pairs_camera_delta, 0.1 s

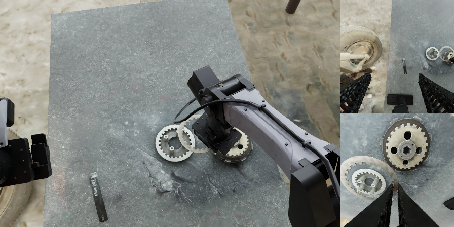R 108 80 781, 1 46 89, 72 61 -32, 12. L -262 74 524, -8 -2 100, 98 -16 8, 94. Camera 808, 0 -45 -89

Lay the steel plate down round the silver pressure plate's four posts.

R: position x=-48 y=+6 z=-11 rotation rx=-0.6 ry=+8.1 rz=+16.6 grip=-12
